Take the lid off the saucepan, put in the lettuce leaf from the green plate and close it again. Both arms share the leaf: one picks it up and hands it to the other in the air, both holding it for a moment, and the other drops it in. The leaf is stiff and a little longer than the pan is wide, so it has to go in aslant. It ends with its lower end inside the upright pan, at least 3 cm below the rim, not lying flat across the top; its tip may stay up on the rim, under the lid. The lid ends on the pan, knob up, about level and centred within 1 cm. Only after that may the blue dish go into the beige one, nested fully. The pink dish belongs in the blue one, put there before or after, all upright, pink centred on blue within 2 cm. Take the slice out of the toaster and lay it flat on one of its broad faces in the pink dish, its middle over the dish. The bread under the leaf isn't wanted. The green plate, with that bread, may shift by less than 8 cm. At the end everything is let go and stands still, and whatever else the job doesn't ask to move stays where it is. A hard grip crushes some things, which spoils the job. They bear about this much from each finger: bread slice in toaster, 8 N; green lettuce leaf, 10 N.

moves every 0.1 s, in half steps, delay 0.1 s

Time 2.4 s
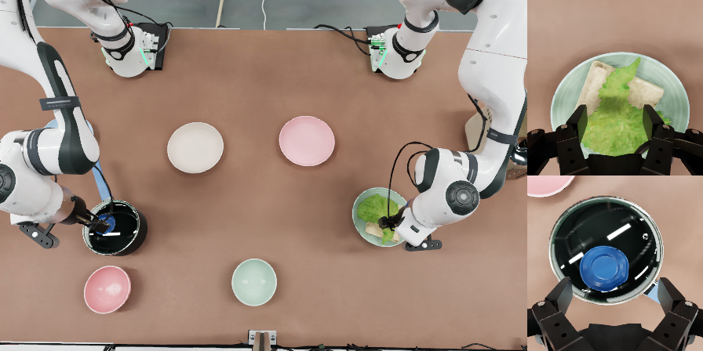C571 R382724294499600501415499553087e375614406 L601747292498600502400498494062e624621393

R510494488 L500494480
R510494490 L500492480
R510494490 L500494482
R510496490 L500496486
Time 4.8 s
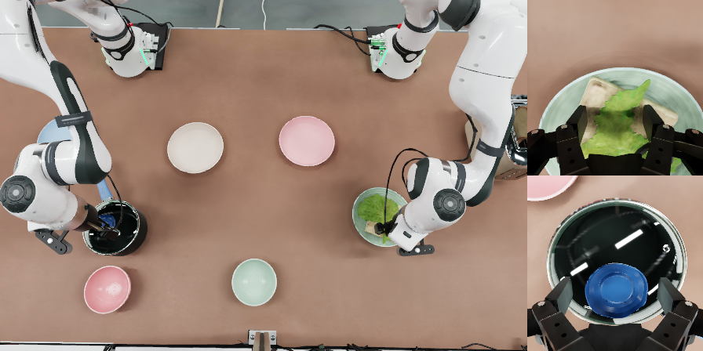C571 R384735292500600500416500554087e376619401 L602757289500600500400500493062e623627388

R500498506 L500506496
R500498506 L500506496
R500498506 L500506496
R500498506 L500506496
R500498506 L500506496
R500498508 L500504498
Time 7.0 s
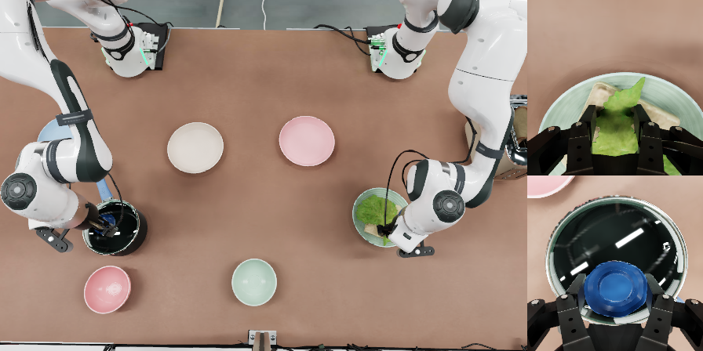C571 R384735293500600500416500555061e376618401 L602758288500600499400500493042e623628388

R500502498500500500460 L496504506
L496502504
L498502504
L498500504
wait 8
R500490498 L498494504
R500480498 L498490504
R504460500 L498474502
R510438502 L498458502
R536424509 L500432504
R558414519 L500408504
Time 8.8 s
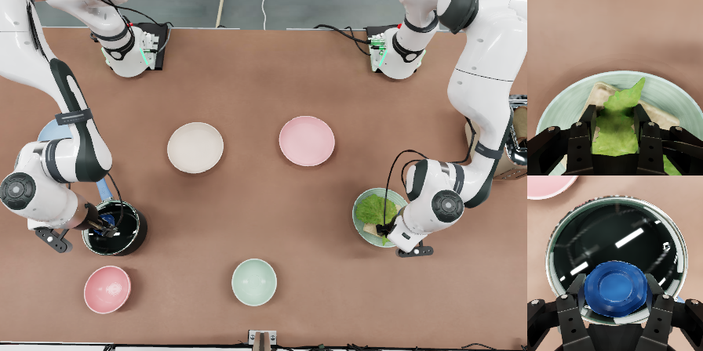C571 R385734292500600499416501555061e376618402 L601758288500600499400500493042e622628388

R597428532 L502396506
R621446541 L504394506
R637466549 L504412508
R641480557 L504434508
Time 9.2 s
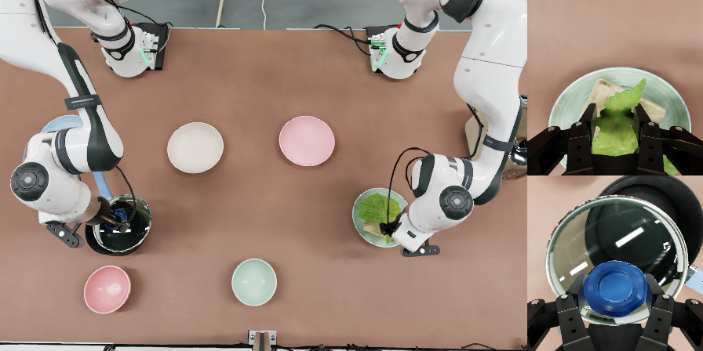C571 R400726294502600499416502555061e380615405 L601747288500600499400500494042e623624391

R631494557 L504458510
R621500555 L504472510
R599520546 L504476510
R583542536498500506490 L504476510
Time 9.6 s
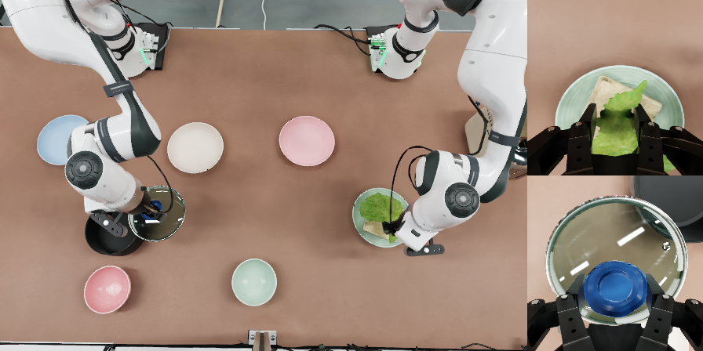C571 R423727302503600501417502555061e386615407 L601744288501600499400501494042e623622392

R559574523498498506490 L502476510
R540598511496498506490 L502476508
R520608504496498506490 L502480506
R510606498496498506490 L502486506
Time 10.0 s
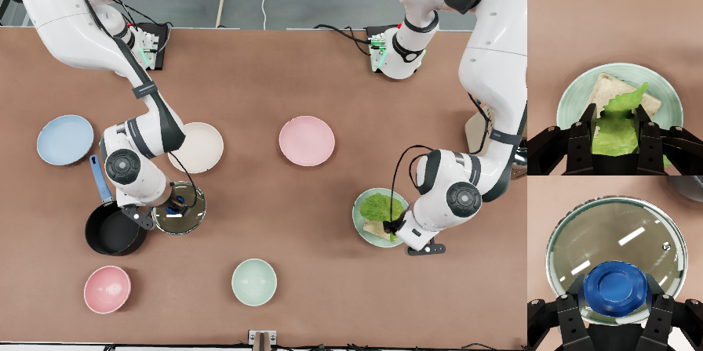C571 R435738307503600502417501555061e391618405 L601742288501600500400501493042e623621393

R500586494496498506490 L502496504
R496566492496498506490 L502502504
R496538490496498506490 L500506500
R496520488494498506490 L500506498
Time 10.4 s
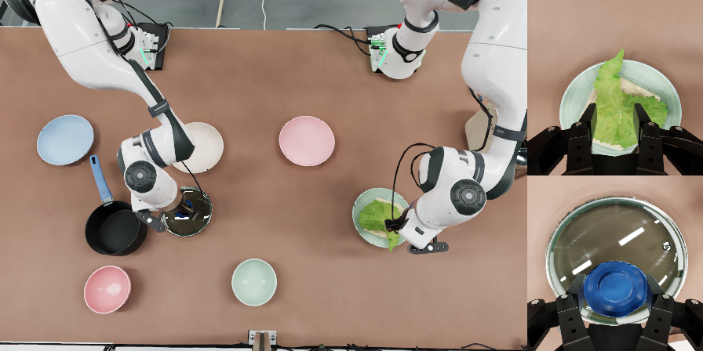C571 R436754308503600502417501556061e394625400 L602740289500600500400500493042e624620394

R496502486494496506490 L498504496
R496500486494496506490 L498502494
R494500486494496506490 L498502494
R494500486494496506490 L500502494
R494500486494496506490 L500502494
R494500486494498506490 L500502494
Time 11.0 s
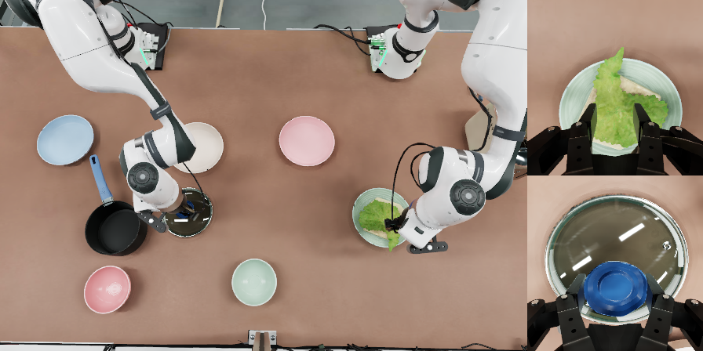C571 R437756308502600502417501556061e394626399 L602740290500600500400500493042e624620394

R496500490496498504526 L498502494
R496500492498500502526 L498502494
R496500494500500502526 L498502494
R496500496500500502520 L498502496
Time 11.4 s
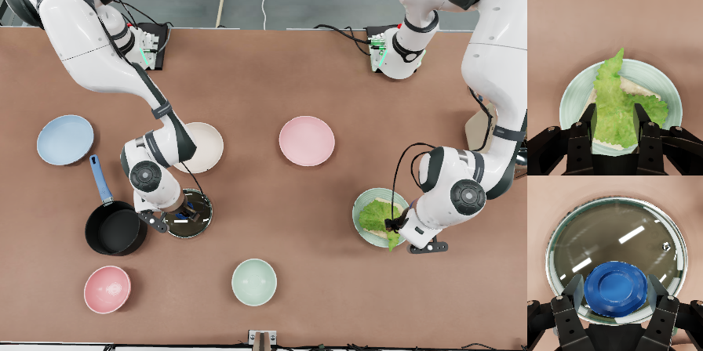C571 R436756307500600500416500555074e395626399 L602740289500600500400500493042e624620394

R498500498500500500506 L500502496
L500502496
L500502498
L500504498
L500504498
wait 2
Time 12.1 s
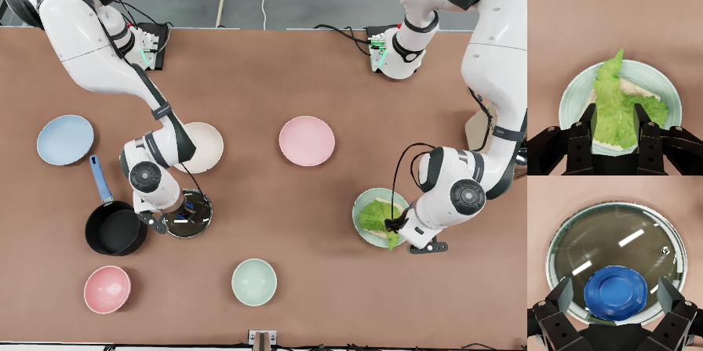C571 R436756306500600499416500555087e395626399 L602741289500600500400500493042e624620394

hold
hold
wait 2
L500498498500500500520
L500498498500500500520
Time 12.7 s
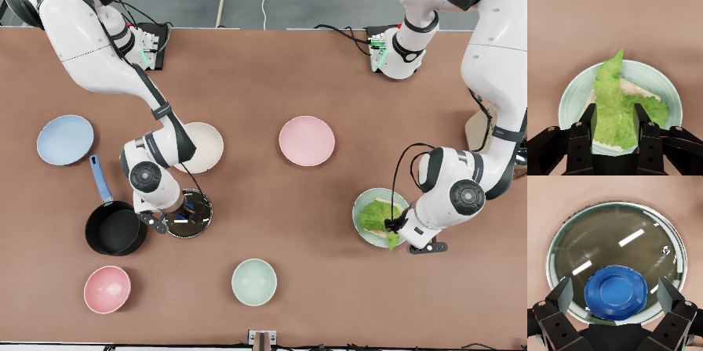C571 R436756306500600499416500555087e395626399 L602741289500600500400500493043e624620394

L506500492500494500519
L510502486502486500506
L516514480502478500500
L521524477502472498500
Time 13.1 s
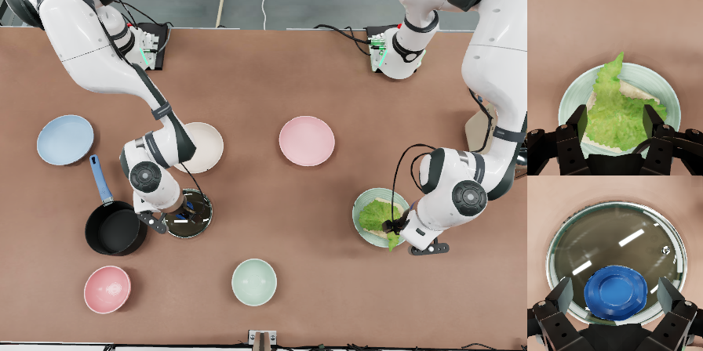C571 R436756306500600499416500555087e395626399 L602741288499600499400499491062e624621393

L521544479502474498500
L518558484502478498500
L510568488502484498500
L506570490500490498500
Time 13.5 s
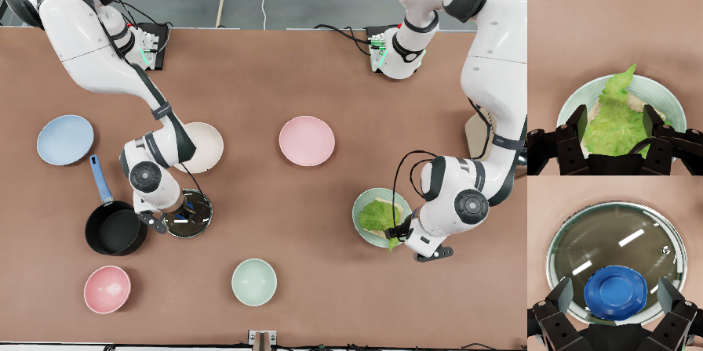C571 R436756306500600499416500555087e395626399 L605746285499600500402499481062e624624390

L504562494500492496500
L504552494500494496500
L504536496500494496500
L504522494498496496500
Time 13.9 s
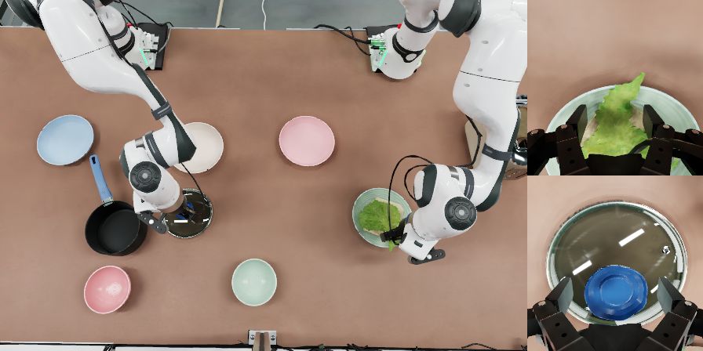C571 R436756306500600500416500555087e395626399 L605756285498600501402499479062e624629387

L504512494498496496500
L504504496
L504502498
L504502498
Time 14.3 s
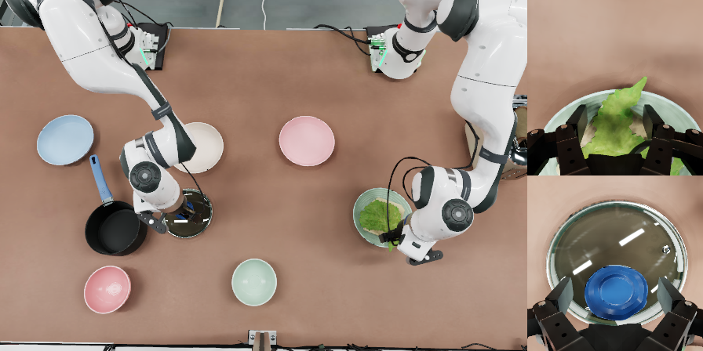C571 R436756306500600500417501555087e395626399 L605758285498600501402498479062e623631386

L504502498
L504502498
L504502498
L504502498
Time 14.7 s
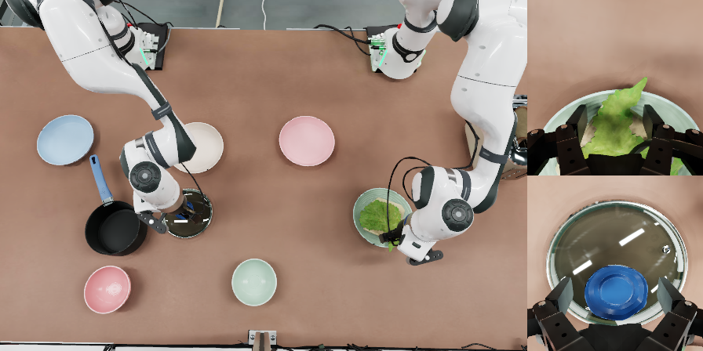C571 R436756306500600500417501555087e395626399 L605758285498600500402499478062e623631386

L504502500
hold
hold
hold
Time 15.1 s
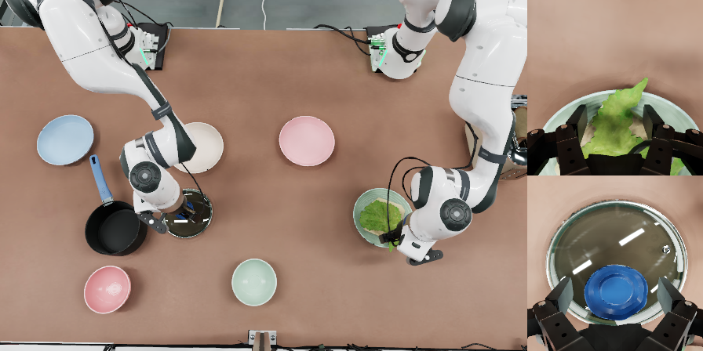C571 R436756307500600500416500555087e395626399 L605759284500600500403500477062e623631386

hold
hold
hold
L502500500500500500479
L502500500500500500479
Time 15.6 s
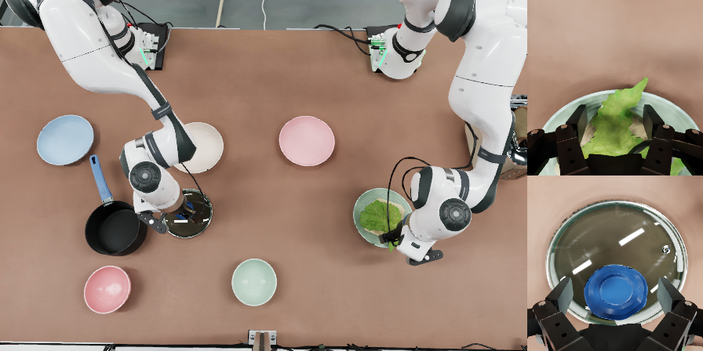C571 R436756307500600500416500555087e395626399 L605759284500600500403500477062e622631386

L502500500500500500480
hold
hold
hold
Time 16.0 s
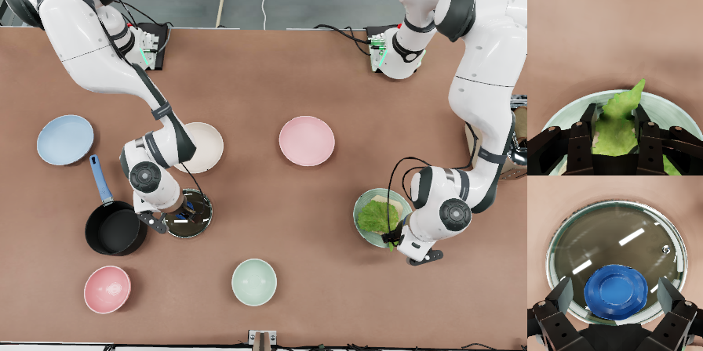C571 R436756307500600500416500555087e395626399 L605759284500600500403500477042e622631386

hold
L500494500
L500490500
L500474500
L500458502
L500432502
L502410508
L502404514
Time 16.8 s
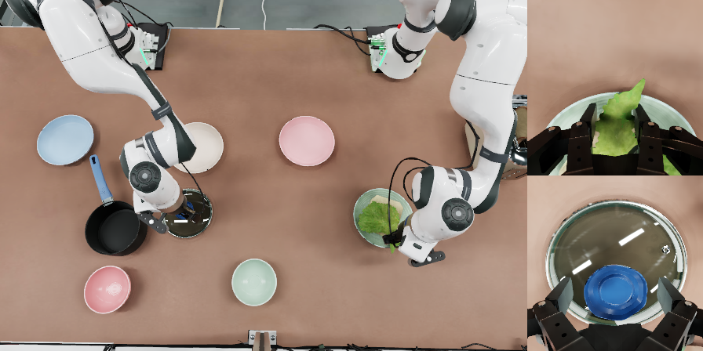C571 R436756307500600500416500555087e395626399 L605755283500600498403499477042e623630386

L502406516
L502428518
L502450520
L502472520
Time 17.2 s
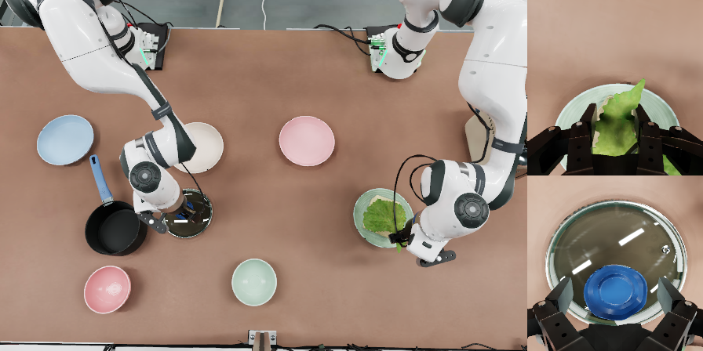C571 R436756307500600500416500555087e395626399 L605744282500600498403499477042e623625389

L502484520
L502488520
L500488520
L500488518
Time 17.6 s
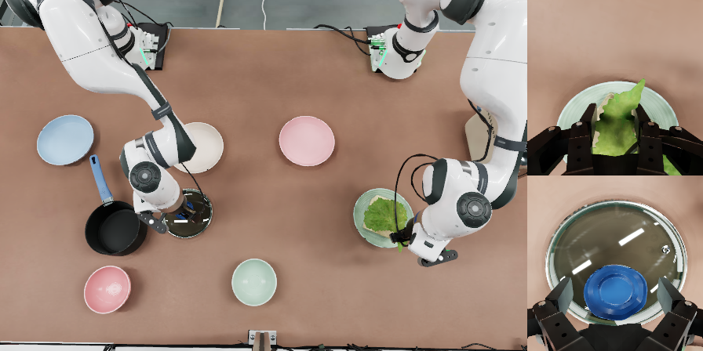C571 R436756307500600500416500555087e395626399 L605743282500600499403500477042e623625390

L500488514
L500490512
L498496510
L498500508
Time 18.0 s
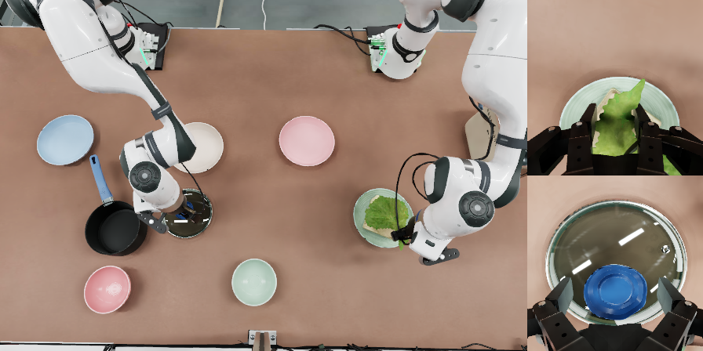C571 R436756307500600500416500555087e395626399 L605741284500600500403500477042e623624391

L498502504
L496504500
L498502498
L498502496
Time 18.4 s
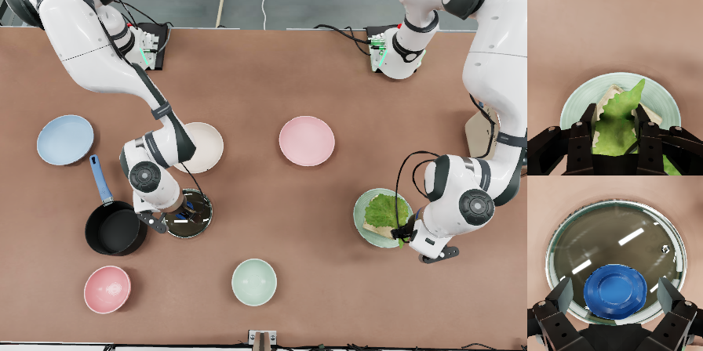C571 R436756307500600500416500555087e395626399 L605741285500600501403500477042e624623391

L498500494
L500500494
L500500494
L500500494
L498500494
L498502496
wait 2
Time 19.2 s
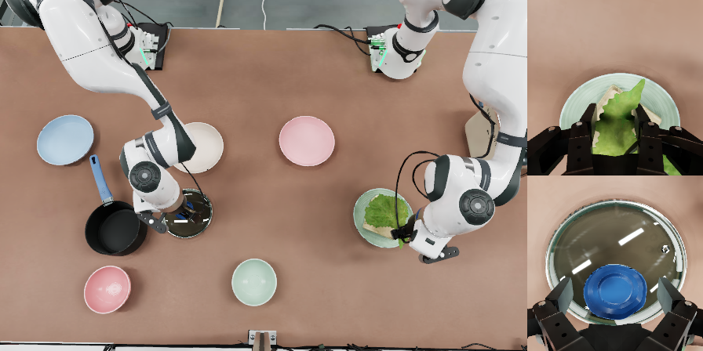C571 R436756307500600500416500555087e394626399 L605741285500600500403500477042e624623391

hold
R500488500 L486500504502494502500
R500478500 L472498509502490504500
R504450500 L439494522506476510500
R506426502 L409490534510466514500
R526396505 L373484549514452520500
R544376509 L351476562519444522500
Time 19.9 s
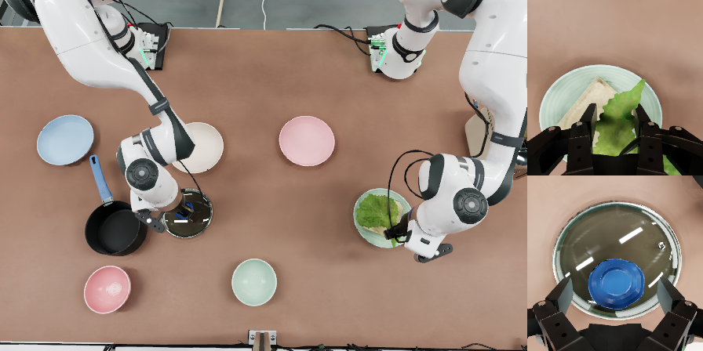C571 R436750306500600500416501555087e394623402 L597741286495600501406496465042e622623392

R576368514 L340472568519438524500
R600368514500500496500 L338470572521436525500
R608384509496496484500 L340470574521436525500
R606400505491492472500 L344472574521436525500
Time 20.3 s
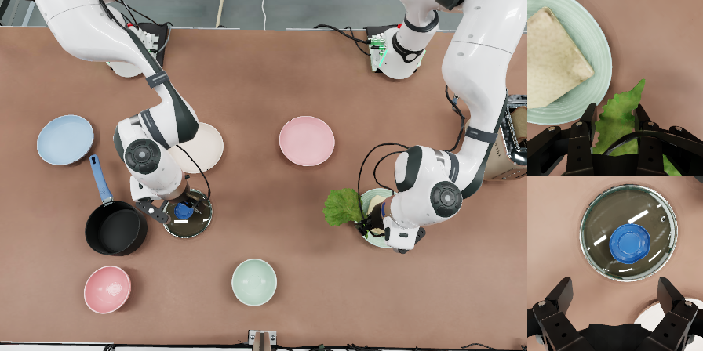C571 R446730309502600499415502552087e394616408 L572738294482598506422489438042e617621394

R586424504487482454460 L346472572519436524500
R568440500480472438460 L346474570519434524500
R546454501476466427460 L346474570519434524500
R530460507472464423476 L348474570517434526500
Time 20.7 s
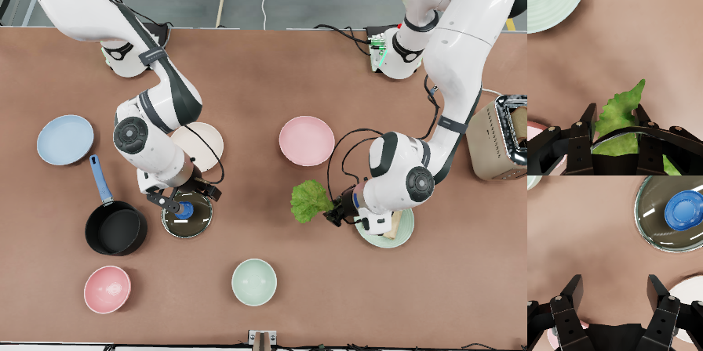C571 R463717311528596496413527542060e391612413 L547734303467594506448488415042e613619397

R522462509472466427493 L350474568517434526500
R516470508477476447500 L401482552512454518500
R524464507477476445500 L401482550514454516500
R534460505477474441500 L409480544514454516500
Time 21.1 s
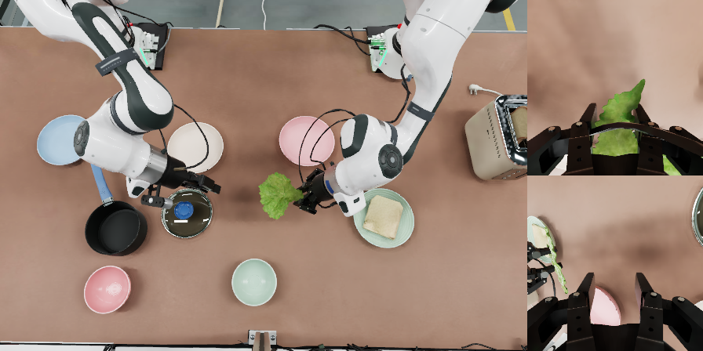C571 R467712313563578493425562522045e381609414 L525731312455589501476490404042e607618401

R542456505476470435500 L401478544514452518500
R534464501481474442500 L417484540510462514500
R528472491487478452500 L439488534508472512500
R522482485491488468500 L471492521506482506500
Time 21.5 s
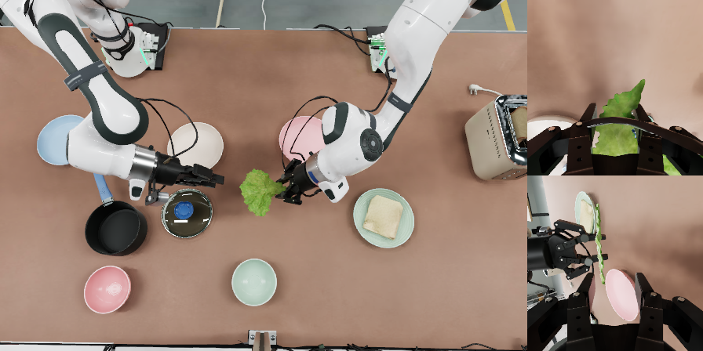C571 R471706316583556497445583504045e375609412 L510729317449586496497494400042e604617404

R520484482496494480500 L492494510504488504500
R519482478498498486500 L502494506502492502500
R517480476500500490500 L504494506502494502500
R515480476500500492500 L504494506
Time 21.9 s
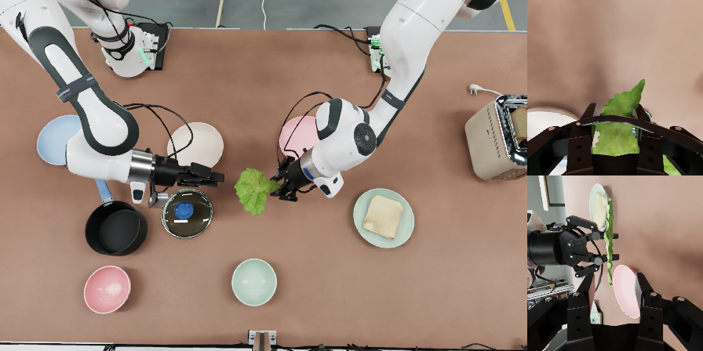C571 R472706317587549499451587499045e372611409 L508729318448585495502495400042e602617405

R511484474500500492500 L504494508
R509488478502500492500 L504496506
R504496482 L504498506
R502502490 L502498502
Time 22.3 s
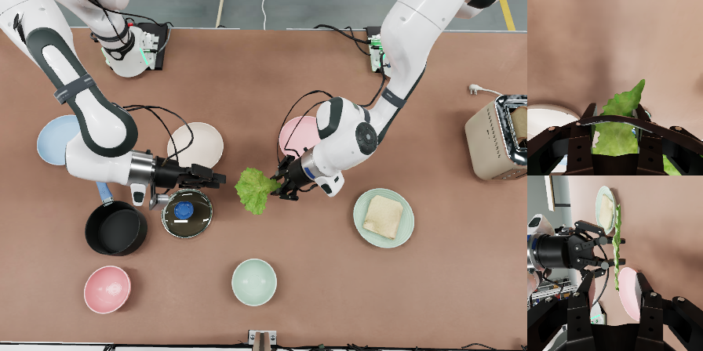C571 R473704315589546499454589499045e372612408 L508728319447585495503496400042e603617405

R500504496 L502500500
R502502504
R500500506
R500498508
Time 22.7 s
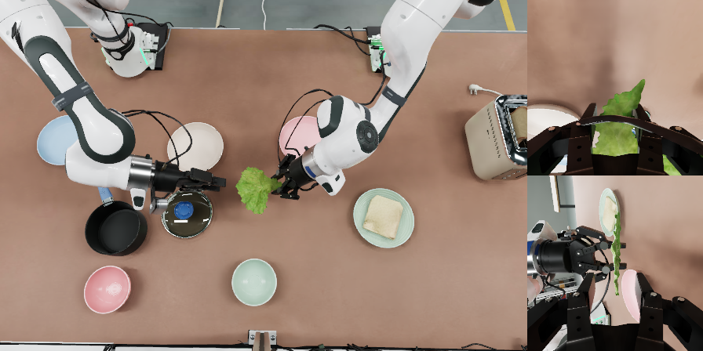C571 R474704313590544499456590500045e371614406 L508728319447585495504496400042e603616406

R496500506
R496500504
R494502504
R494500504
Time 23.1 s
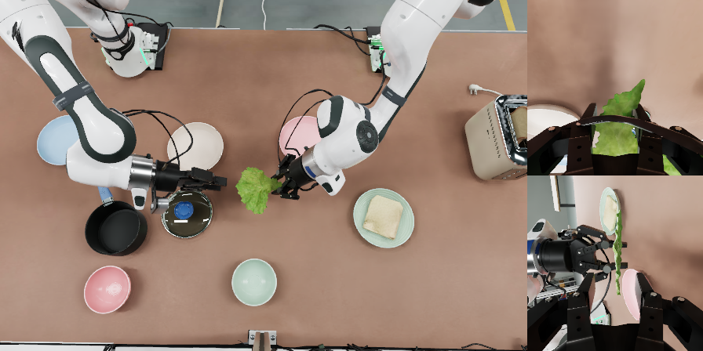C571 R474704314590544499456590500045e371614406 L508728319447585495504496400042e602616406

R494500504
R496500504
R496500504
R496502504
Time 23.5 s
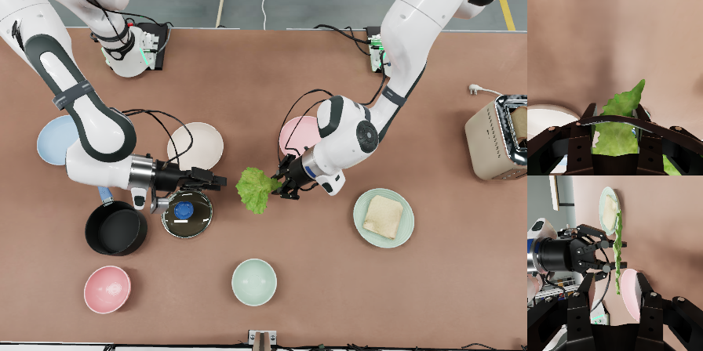C571 R474704314590544499456590499045e371613406 L508728319447585495504496400042e602616406

R496504504
R496506504
R498506506
R498504506
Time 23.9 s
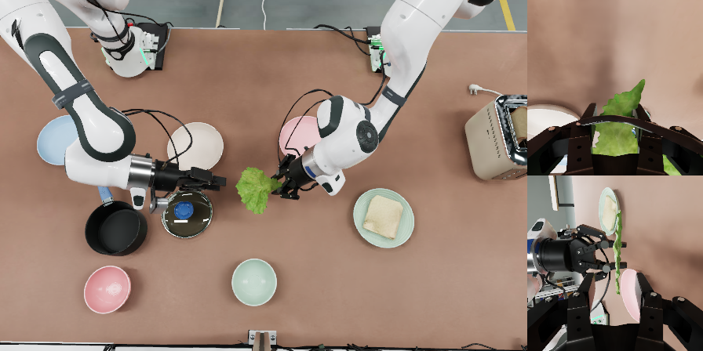C571 R474704314589545499455589499045e371613407 L508728319447585495504496400042e602616406

R500502504
hold
hold
hold
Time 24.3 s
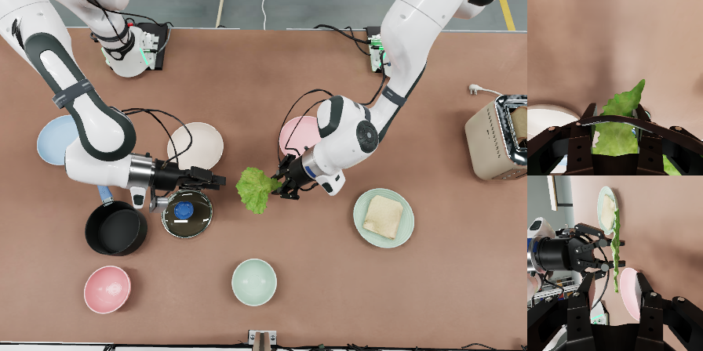C571 R473704314589545499455589500045e371613407 L508728319447585495504496400042e602616406

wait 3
R508502498
R516506498498502500500
R532512497
R546518495
R558524493496504498500
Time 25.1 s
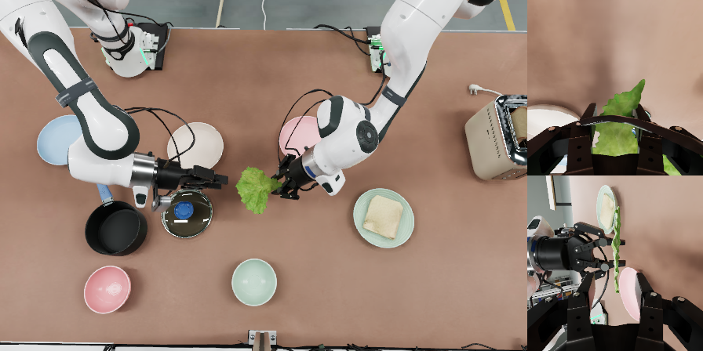C571 R475705315589546500454589499045e372613407 L508728319447585495504496400042e602616406

R566528488496504496500
R566528482498504494500
R563526476500504490500
R559522469500504490500
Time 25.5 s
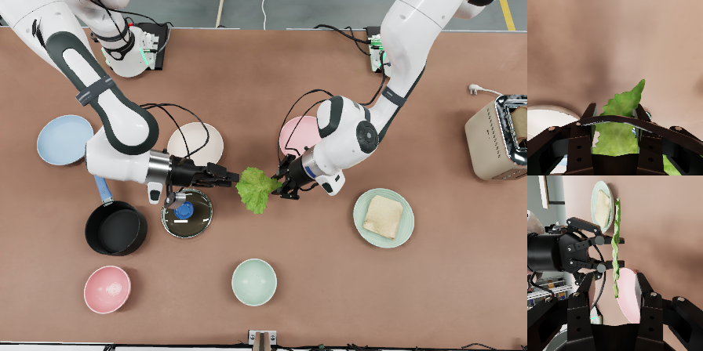C571 R482708318587549500451587498045e375614406 L508728319447585495504496400042e602616406

R555520465500506488500
R549516465500506490500
R545514467498506490500
R535508469498506490500
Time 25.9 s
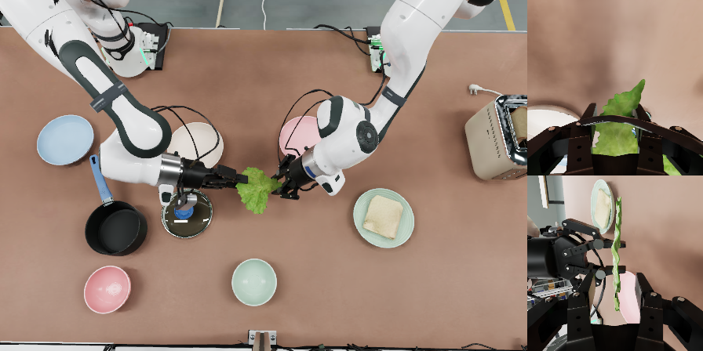C571 R488712317587549500451587498045e377617403 L508728319447585495504496400042e602616406

R527504471498506490500
R521500471498504490500
R519500472498504490500
R517500474498504490475
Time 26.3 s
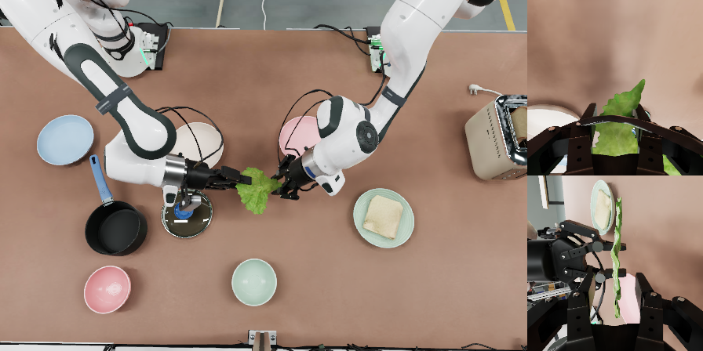C571 R490712317587549499451587498045e378618402 L508728319447585495504496400042e602616406

R517500474500504490475
R515502478498504492477
R514502484498502494493
R510502492498502496487
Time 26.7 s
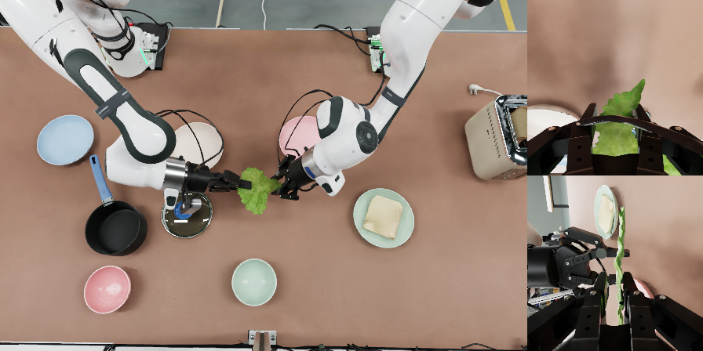C571 R491712314589546498454589499019e378620400 L508728319447585495504496400042e602616406

R504498498498500498487
R500496502498500500488
R496494502
R496494504
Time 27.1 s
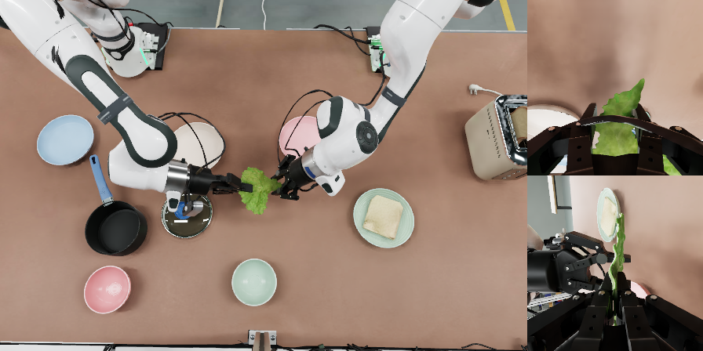C571 R492713313589545497455589498006e378622398 L508728319447585495504496400042e602616406

R496496504
R494496504
R494496504
R494496504
R494496504
R494498504
R494500506
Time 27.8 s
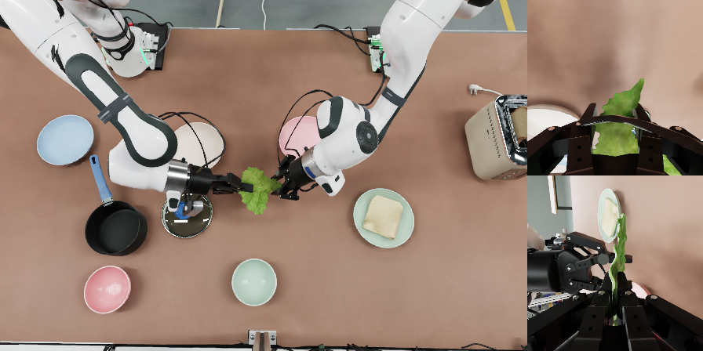C571 R493712313589545497455589498007e378622399 L508728319447585495504496400042e602616406

R494502506
R494502506
R494502506
R496502506
R498502504
